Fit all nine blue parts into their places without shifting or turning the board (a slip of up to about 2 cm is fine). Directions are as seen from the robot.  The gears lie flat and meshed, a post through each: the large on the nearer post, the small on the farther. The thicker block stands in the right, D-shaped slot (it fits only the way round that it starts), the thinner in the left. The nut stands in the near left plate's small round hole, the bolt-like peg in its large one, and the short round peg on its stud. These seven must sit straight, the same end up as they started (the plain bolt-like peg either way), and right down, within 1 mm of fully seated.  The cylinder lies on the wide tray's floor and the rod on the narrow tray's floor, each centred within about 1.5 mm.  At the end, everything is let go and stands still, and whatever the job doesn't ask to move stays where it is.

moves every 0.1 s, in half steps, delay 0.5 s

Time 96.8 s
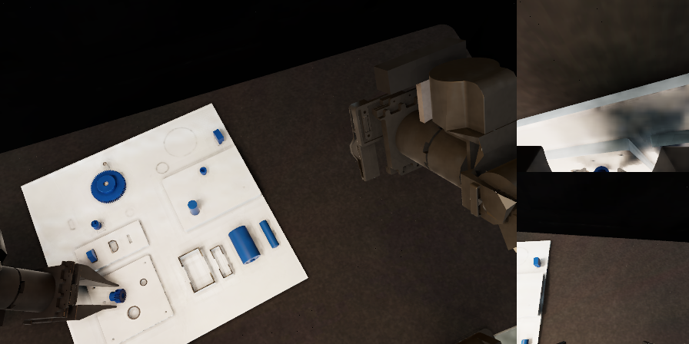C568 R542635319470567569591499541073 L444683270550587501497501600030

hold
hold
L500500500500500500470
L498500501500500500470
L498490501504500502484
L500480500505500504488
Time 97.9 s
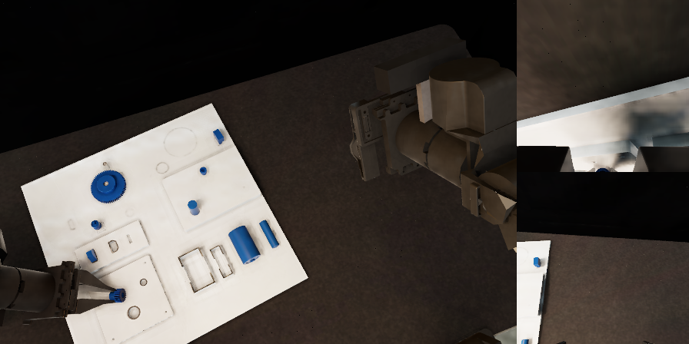C568 R542635319470567569591499541073 L443683270550587500497502600013

L498440501525504517490
L500464507523510521490
L501480513524514523490
L502490522526520526490
L504494528528526529490
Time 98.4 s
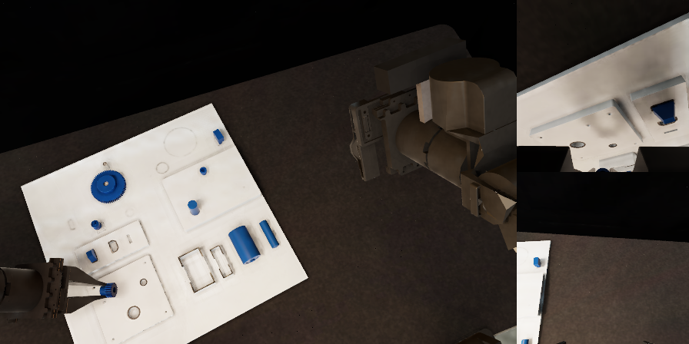C568 R542635319470567569591499541073 L442670271541590512498488599013

L503494534530528533490
L503492534533528533490
L501490535534528535490
L499488536534528535490
L499488539534528535490
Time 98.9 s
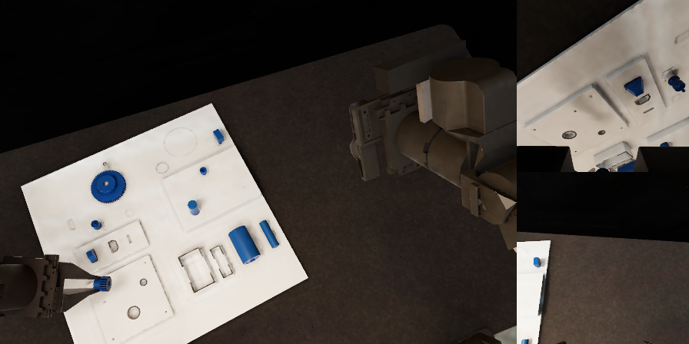C568 R542635319470567569591499541073 L442666273533592520506477597013

L500488538536528534490
L500488538536528534490
L500486538536528534490
L499482543537528536490
L499482543537528536490
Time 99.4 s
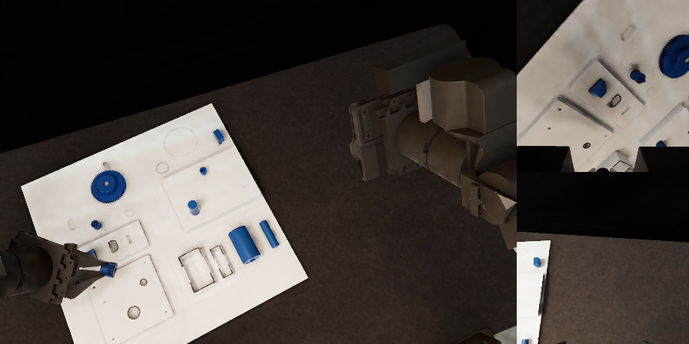C568 R542635319470567569591499541073 L444666280519593531529464589013

L499482543535528537490
L499480543535526537490
L499478543538526537490
L499476543538524537490
L500474545539524539490
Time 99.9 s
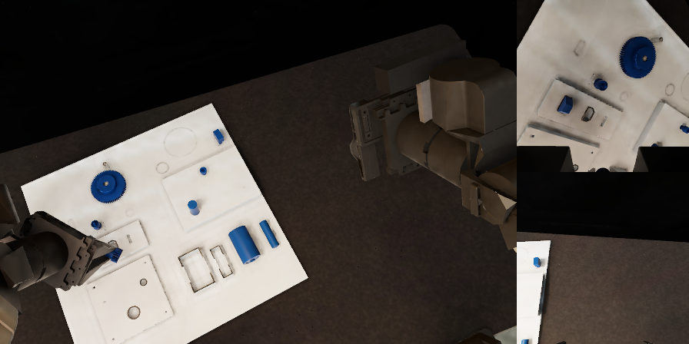C568 R542635319470567569591499541073 L445666286509589545550457575013

L500472548541522538490
L501470549541522538490
L500468548541520538490
L501466549542518540490
L502464548545518540490
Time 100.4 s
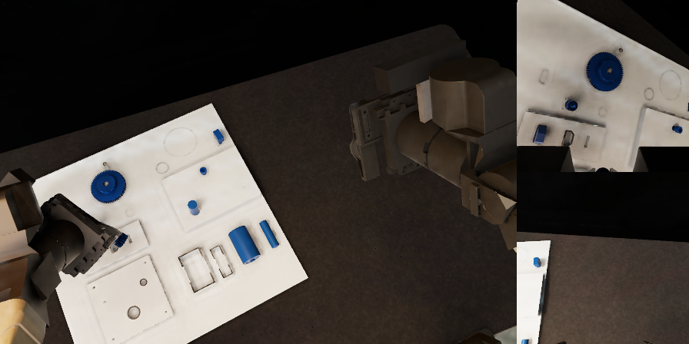C568 R542635319470567569591499541073 L446666293500581558569458559013

L502462548545518540490
L502458548545516540490
L502456548546516539490
L504454547546516539490
L506454546546516539490
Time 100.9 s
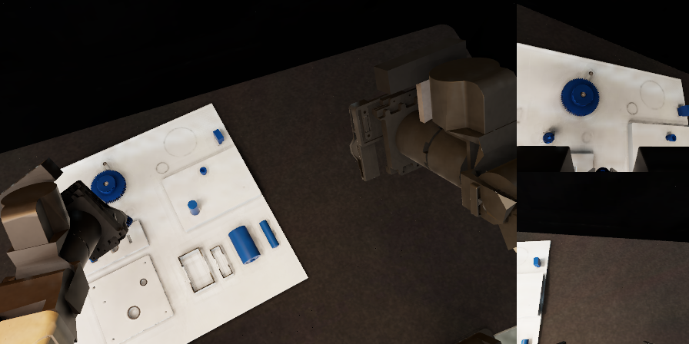C568 R542635319470567569591499541073 L447666300493568573584464541013

L506456546546516539490
L506464543543516537490
L509476540538516537490
L509486532533514533490
L511490529531512530490
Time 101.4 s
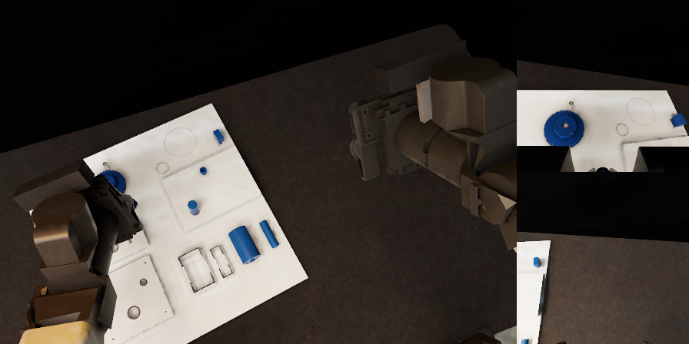C568 R542635319470567569591499541073 L448665307489550586594476526013

L509488525531510526490
L507488522531508523490
L504496514525506517490
L504502507519504511490
L506504501514504507490
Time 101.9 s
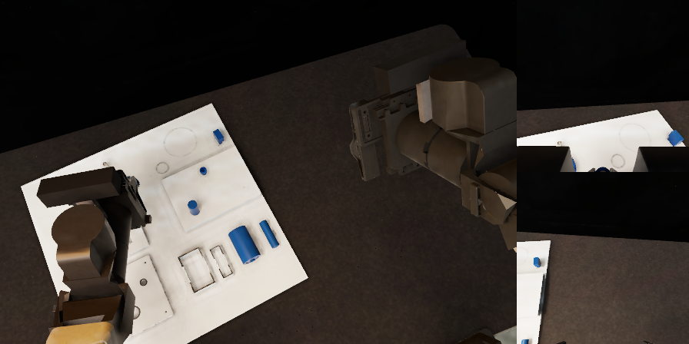C568 R542635319470567569591499541073 L450663314490530595599491513013

L508506497510504505490
L510510496508504505490
L508514495507504503490
L508518495507504503490
L510514494504504502490
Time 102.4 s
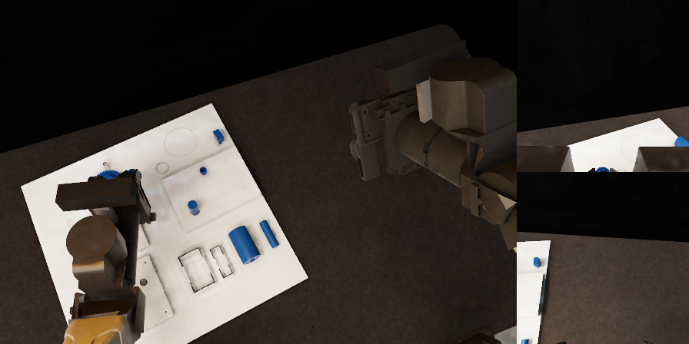C568 R542635319470567569591499541073 L450664317490519598599498510013

L510508494
L510498494
L510498494
L509500492
L509500492
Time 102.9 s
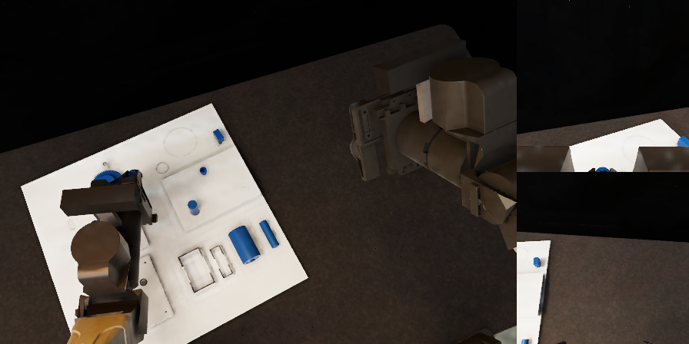C568 R542635319470567569591499541073 L450668318490516598599499510013

L508500495
L508496497
L504494500
L502496499
hold
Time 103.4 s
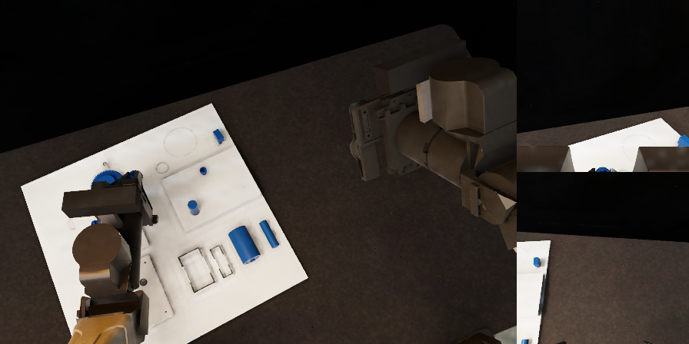C568 R542635319470567569591499541073 L450668317490515598599499510013

L501518497
L500534496497500499490
L500546496
L500548496
L501540497494500499490
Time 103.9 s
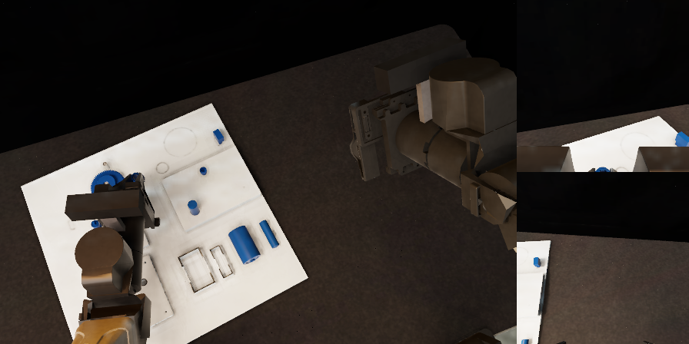C568 R542635319470567569591499541073 L451668317491515599600500509013

L499530498
L500524500497500499490
L500526500
L500530500494498499490
L500530500493498500490
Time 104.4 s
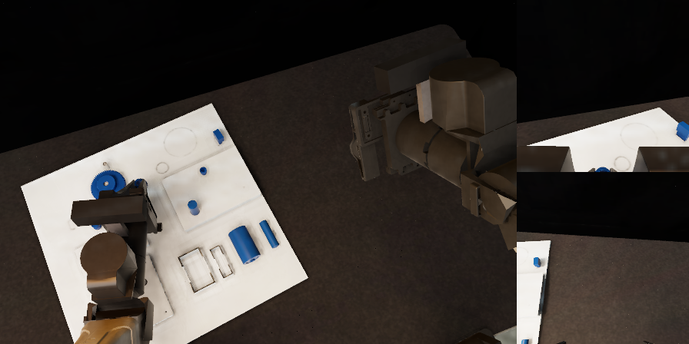C568 R542635319470567569591499541073 L451674316491516598600500509013

L500530500493498500490
L498524501
L496520500
L497514502
L497510502
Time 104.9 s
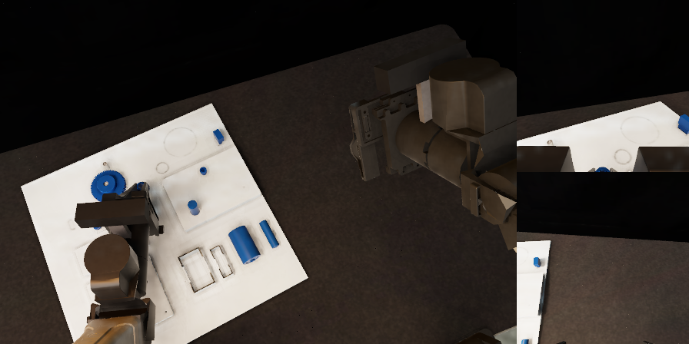C568 R542635319470567569591499541073 L451677316492517598600500509013

L497510502
L497510502
L497508502
L497504502
L497498502
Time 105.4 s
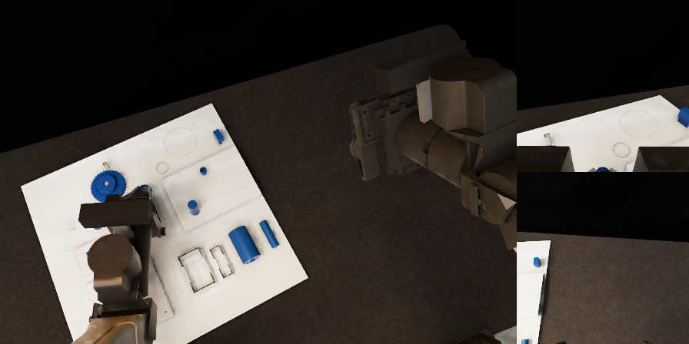C568 R542635319470567569591499541073 L451679316492519598600500508013

L498498504
L498498504
L498498504
L499496503
hold
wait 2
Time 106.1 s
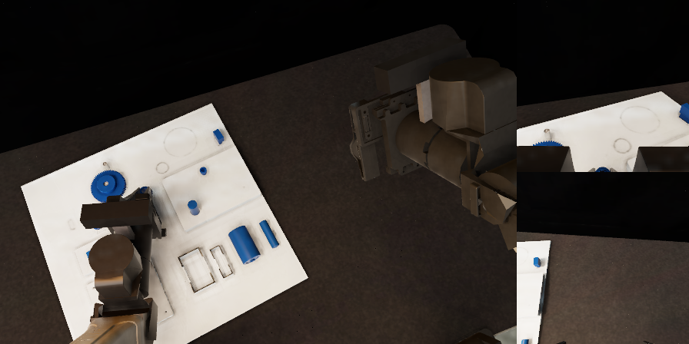C568 R542635319470567569591499541073 L451680315491520598600500509012

L500504500
L500508500497500499490
L499512498
L499514498
L499518498496500500490
L499516498
L497510499
L497506499
L497504499
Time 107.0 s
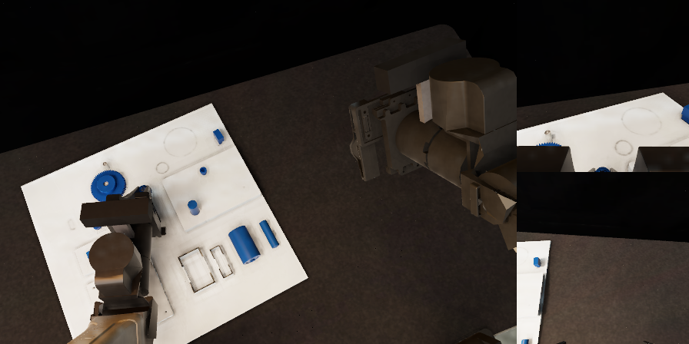C568 R542635319470567569591499541073 L451681316491520598600500509012

L499504498
L499504498
L499504498
L499504498
L499504498
L499504498
L499504498
L499504498
L499504498
L499504498
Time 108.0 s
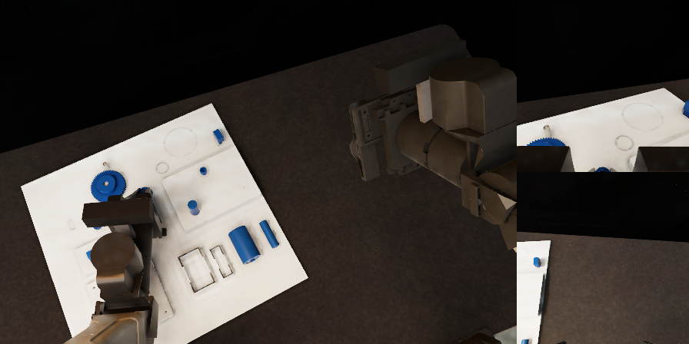C568 R542635319470567569591499541073 L451682316491521597600500509012

L499504498
L499504498
L499504498
L501504497
L501504497
L501504497
L501504497
L501504497
L502504499
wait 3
L499502498
L499500498
L499498498500500500518
L502498499500500500518
L502490499502500499518
L500480500
L500460500507500500500
L500440500513500501500
L501430497513500501500
L500426496513500501500
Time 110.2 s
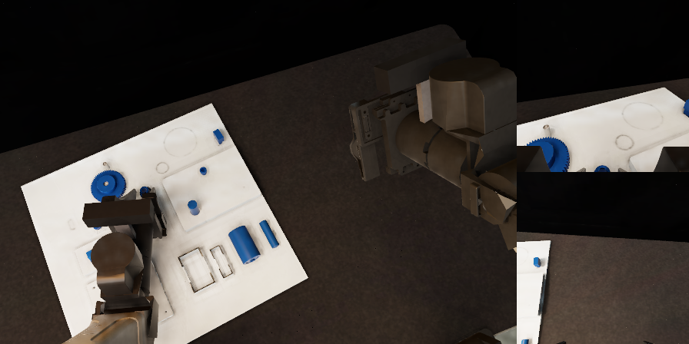C568 R542635319470567569591499541073 L451683316491521597600500509032

L500436493503500501500
L502454489494500499500
L503472486482500497500
L503480486475500497500
L502480489469500496500
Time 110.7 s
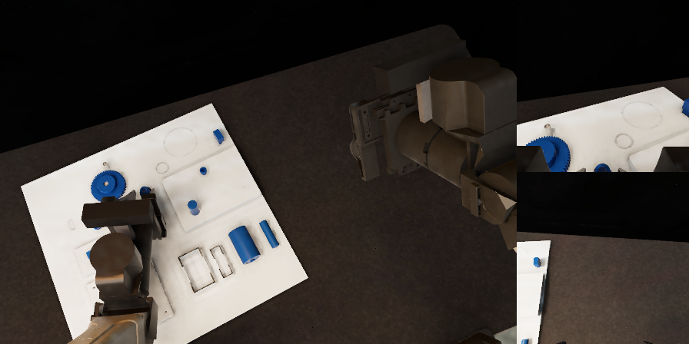C568 R542635319470567568591499541073 L451680315491521597600500509031

L501474490469500496500
L500472488466500495500
L502476485463500495500
L504478481462500496500
L505478478461500494500
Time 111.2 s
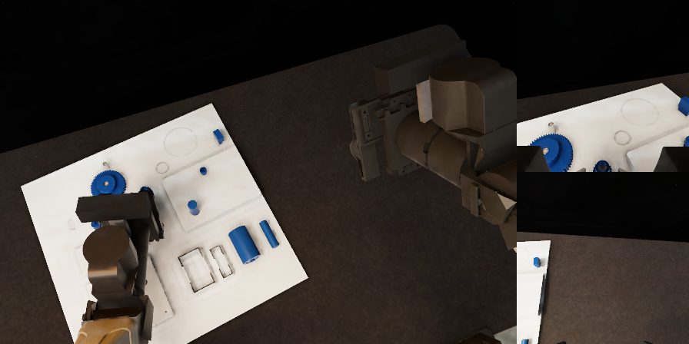C568 R542635319470567569591499541073 L451679313491532594600500509031

L504478473459500495500
L503476475458500494500
L503476479461500494500
L504484483461500494500
L503496486466500495500
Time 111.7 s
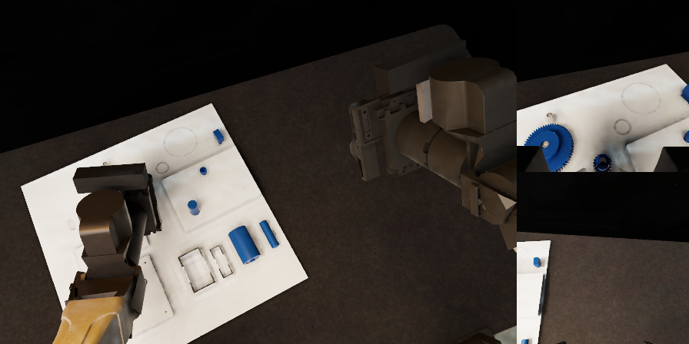C568 R542635319470567568591499541073 L451678311492556583600500509031

L504502488471500495500
L504498491479500497500
L504498495486500497500
L502498499492500498500
L501500502
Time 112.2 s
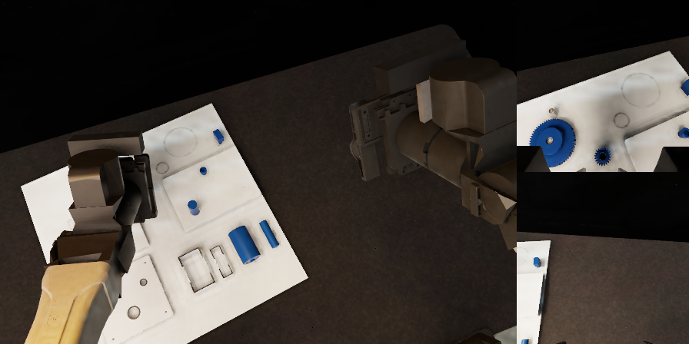C568 R542635319470567568591499541073 L451673312494571571600500509031

L500494504
L501486509
L500480512
L501478513
L500478512
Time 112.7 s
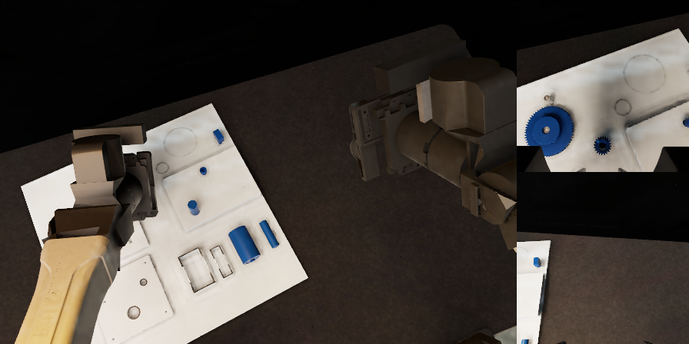C568 R542635319470567568591499541073 L451677309495581559600500509031

L500478512
L500480512
L500480512
L501484509
L500486507
L500490504
L499490503
L499492503
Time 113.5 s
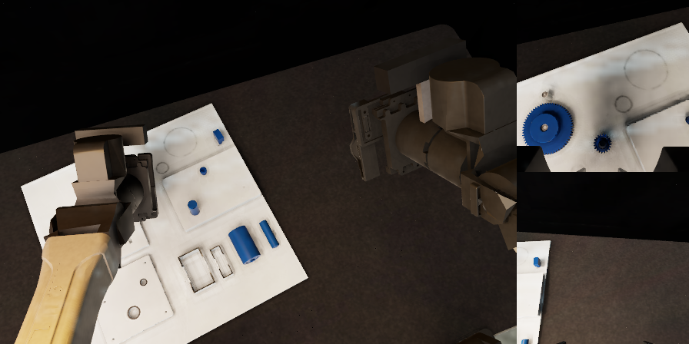C568 R542635319470567568591499541073 L451677310495581559600500509031

L499492503
L501492502
L501492502
L501492502
L499494503
L499496503
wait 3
L500508507
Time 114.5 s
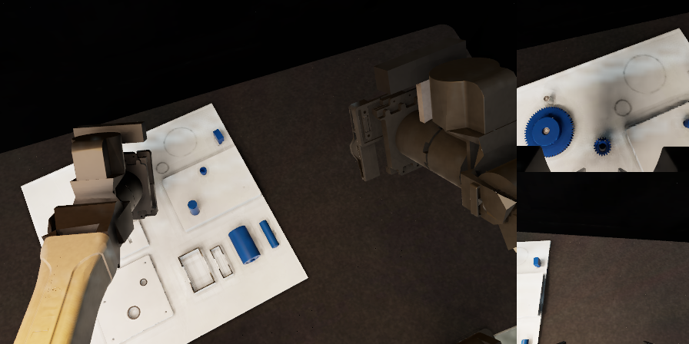C568 R542635319470567568591499541073 L451675310495580560600500509031

L500514514497500499500
L500522522
L500532526
L501550516490500499500
L500560507486500500500
L499554503486500500500
L500550500487500499500
L500550496487500499500
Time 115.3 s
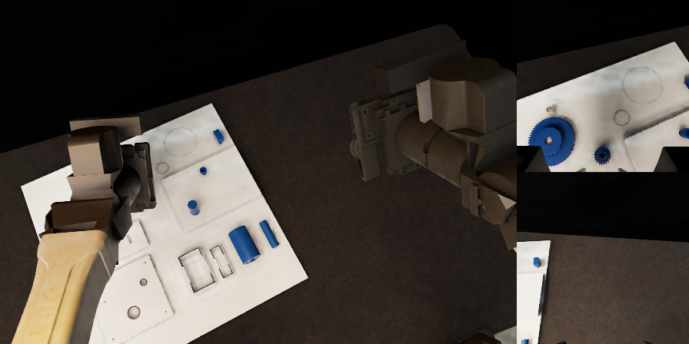C568 R542635319470567568591499541073 L451672314494577563600500509031

L500554493486500500500
L500556493485500498500
L500550493486500500500
L501544490487500499500
L501540490487500499500
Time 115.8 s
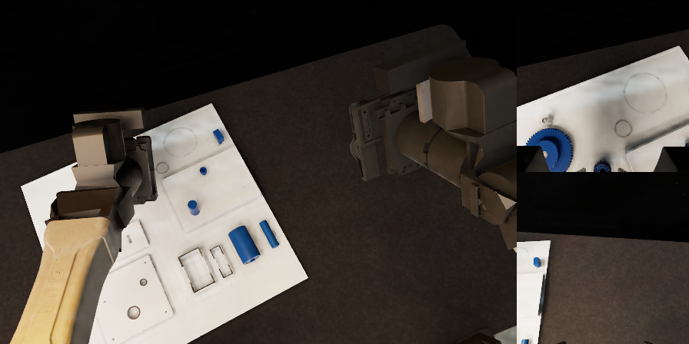C568 R542635319470567568591499541073 L451675317494578562600500509031

L500540488487500499500
L502538489488500500500
L501540487487500499500
L501538487488500500500
L500526488490500499500
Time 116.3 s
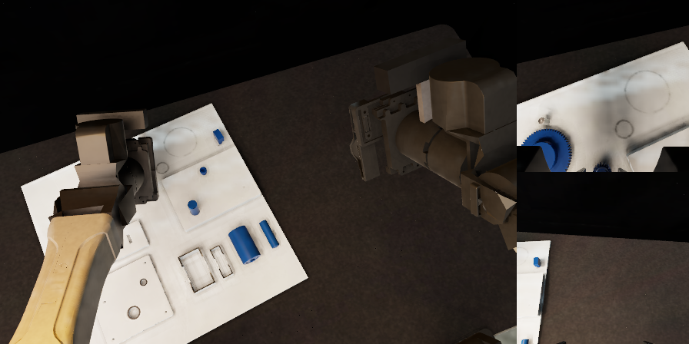C568 R542635319470567568591499541073 L451677317495579561600500509031

L500510493
hold
L499494503
L499494503
L499496503
hold
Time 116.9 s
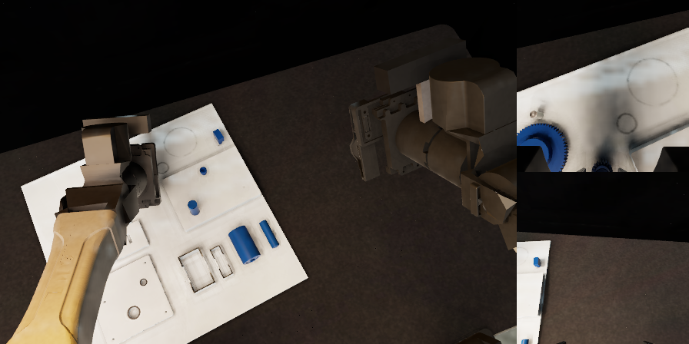C568 R542635319470567568591499541073 L451683316495582557600500509031

hold
L500500500500500500469
L500502500498500501469
L500486500503500501483
L500474500506500501488
L495446503513500501488
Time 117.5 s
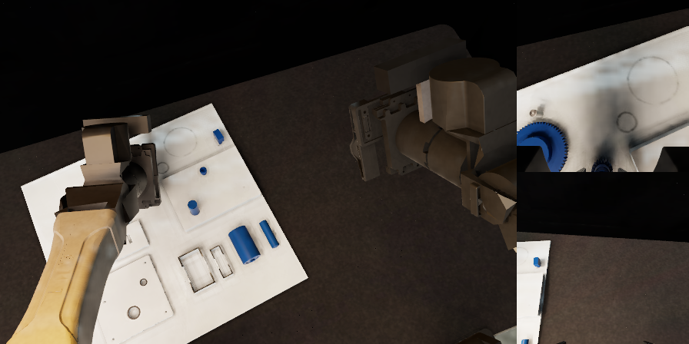C568 R542635319470567568591499541073 L451683316495582556600500509031

L493418507523500502488
L477404520531498504490
L463404528537496505490
L438434533534492505490
L420464530529488505490
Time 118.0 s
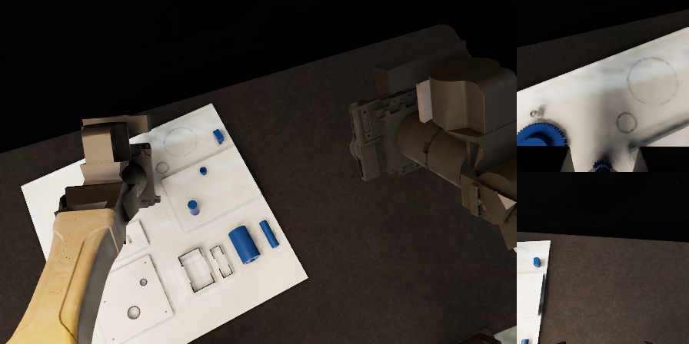C568 R542635319470567568591499541073 L451682316495582557600500509013

L434484519519490504490
L443496515515492505490
L454506513512494504490
L457514511509494504490
L471532507503498501490
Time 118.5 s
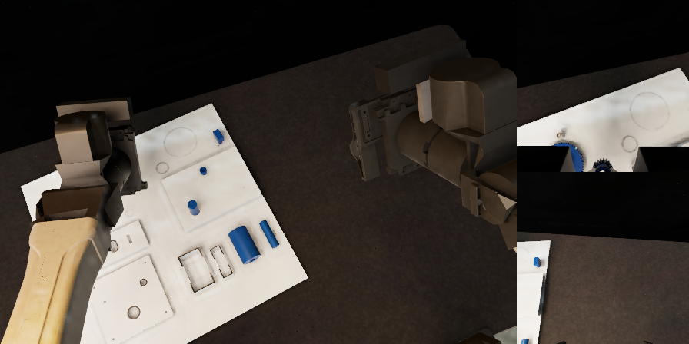C568 R542635319470567568591499541073 L444668321491571570599500513013

L478546500
L488552496494500499490
L495548496493500500490
L495540496494500499490
L495538496
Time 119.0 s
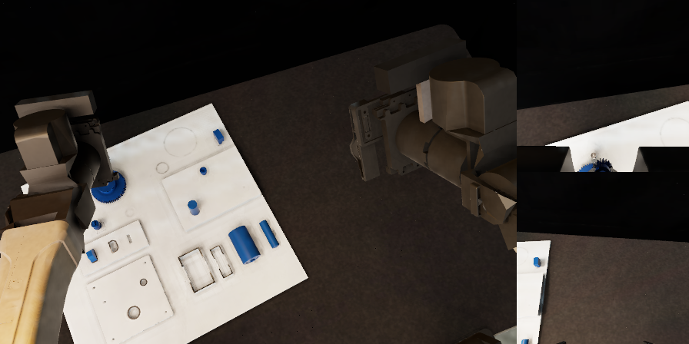C568 R542635319470567568591499541073 L434666324485564575598500519013

L495534496496500500490
L495534496
L495532496
L495528496
L495522496
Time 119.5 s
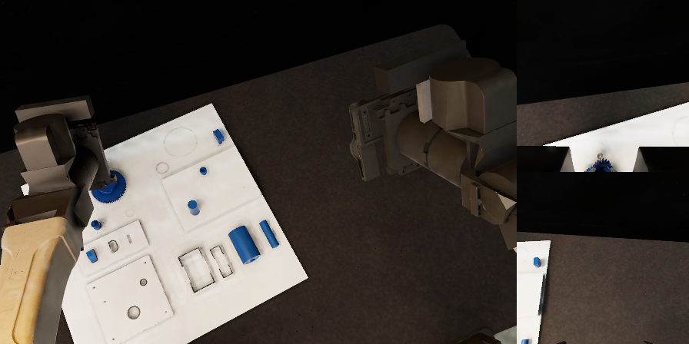C568 R542635319470567568591499541073 L433671324485567573598500519013

L495520496
L495520496
L497520495
L496518493
L497510495
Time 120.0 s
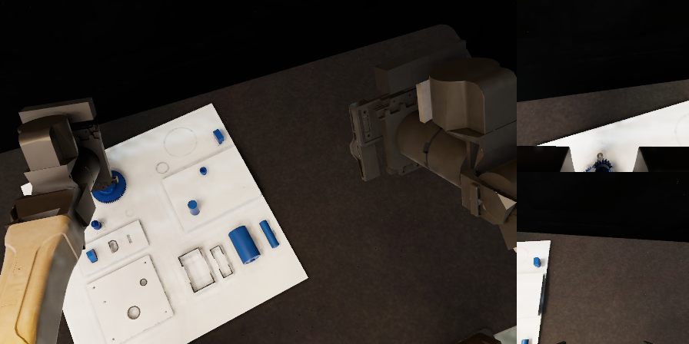C568 R542635319470567568591499541073 L433673324486568572598500519013

hold
L498496501
L501496502
hold
hold
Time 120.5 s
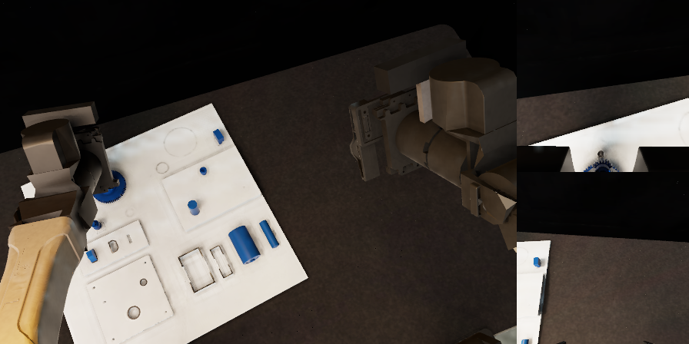C568 R542635319470567568591499541073 L433676323485568571598501519013

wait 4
L502496506
L503496512
L502496518503502501490
L501494523
L500494522
L501490521
L502492515
L502494511
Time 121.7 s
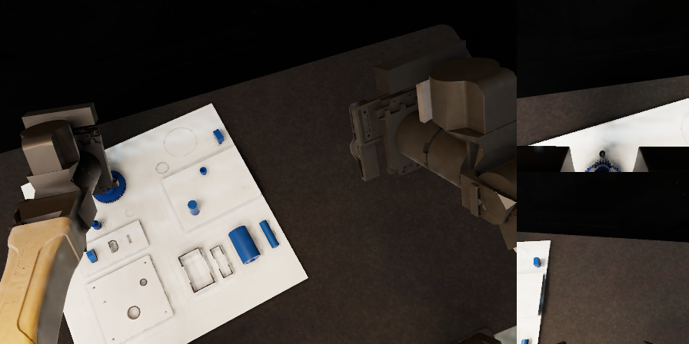C568 R542635319470567568591499541073 L432676324485568572598501519013

L500498512
L502500511500500500490
L503504512
L503508512
L500506512500500500490
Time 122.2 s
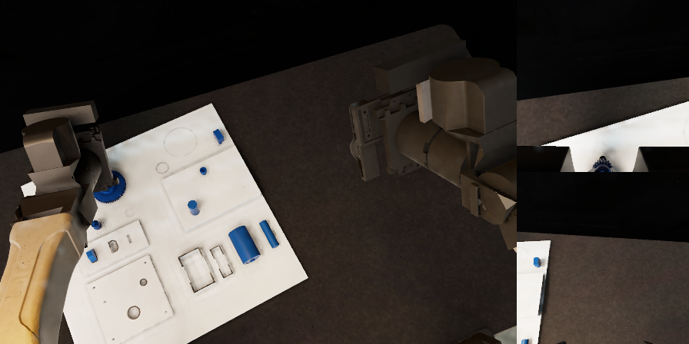C568 R542635319470567568591499541073 L432677325485568572598501519012

L501504513
L500506512500502500490
L501506513
L502510511497502499490
L503514512
L501514513
L500514514
L504524502492500498490
L508534490486502497490
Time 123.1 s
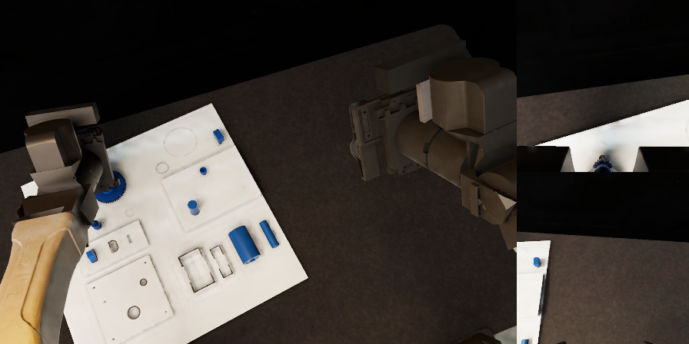C568 R542635319470567568591499541073 L432679325486569571598501519012

L506538484477500493490
L504542476469500492490
L503542475460498490490
L503544472456496490490
L503538486463490490490
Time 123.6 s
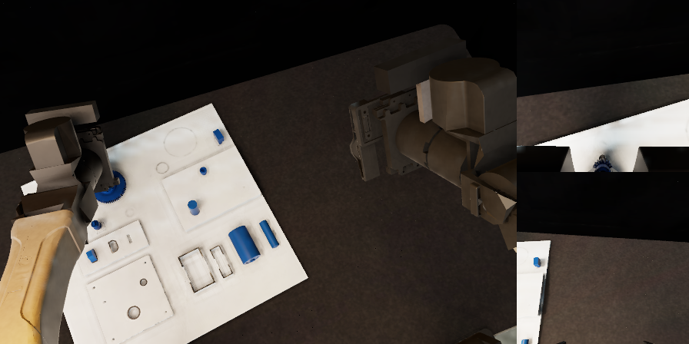C568 R542635319470567568591499541073 L432679325486570570598501519012

L503532498471488492490
L503530505480486494490
L505534504485490495490
L507536503492492498490
L507536503493504500490
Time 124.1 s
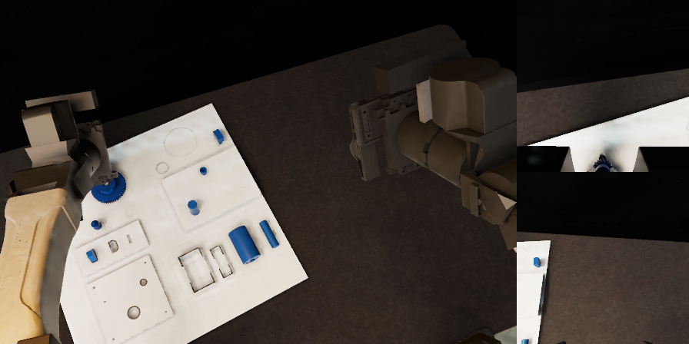C568 R542635319470567568591499541073 L432678325488578561598500519012

L506536501493516500490
L501536502493522500490
L494536502494524499490
L499536503494520499490
L497538502496510498490
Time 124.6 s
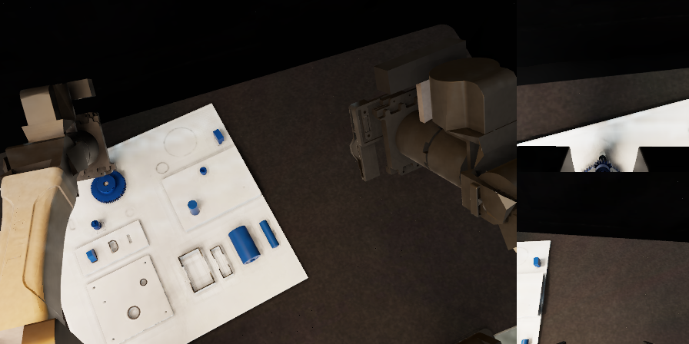C568 R542635319470567568591499541073 L432678326489584554597499523012

L495540503496502500490
L497544502494494499490
L499546503494488499490
L501550502494488499490
L503552501494488499490
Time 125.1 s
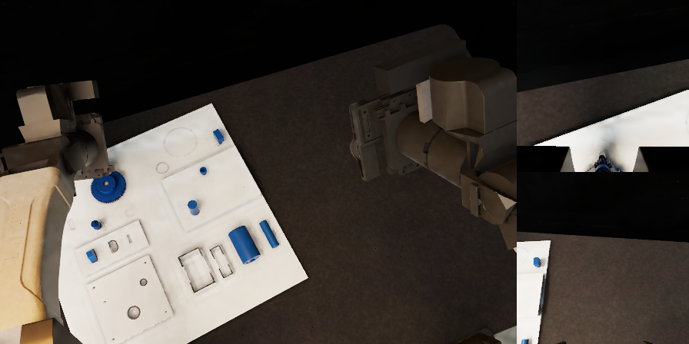C568 R542635319470567568591499541073 L432678326493584554599500514012

L500552500494490499490
L497552499494492499490
L496552500494492502490
L497552499494494502490
L498552501494494502490
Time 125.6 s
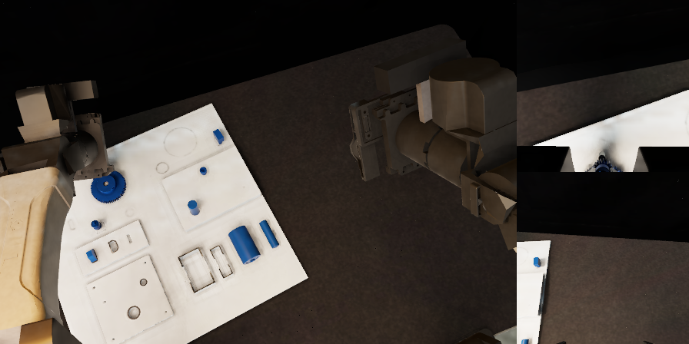C568 R542635319470567568591499541073 L432678326493584554599499515012

L496552500494494502490
L496552500494494502490
L496552500494494502490
L497546499494496502490
L497540499496496500490
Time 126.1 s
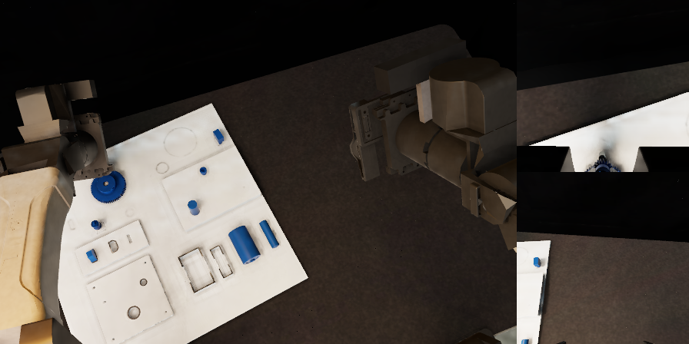C568 R542635319470567568591499541073 L432678326492584554599498517012

L497534499
L499528498
L500524500498498501490
L502518499
L501512497
L501506497
L501500497500500500490
L502494499
L503488498
L504482500503500501490
L503474505506500501490
L500466512509500504490
L500460514515500505490
L497454518522500505490
L498450515529500508490
L500444514531498508490
L501440513534498509490
L500436514537498510490
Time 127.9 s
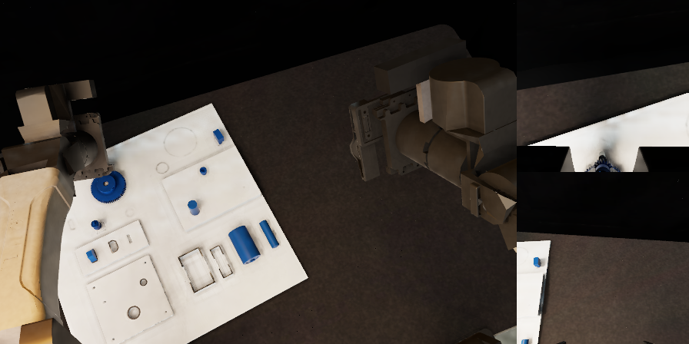C568 R542635319470567568591499541073 L432678326492584554599498517012

L499438510534496509490
L498440508534496509490
L498444508529496508490
L499450506523496507490
L500454507519496504490
